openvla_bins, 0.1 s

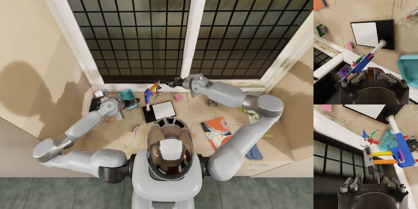R 72 -158 1228, -61 -15 78, -72 52 -46, 37. L -133 -22 1234, 46 -13 88, -83 29 48, 16. Camera 1309, -2 -50 -86

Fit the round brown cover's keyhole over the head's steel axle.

128 127 129 138 122 120 92 128 128 128 128 128 128 0
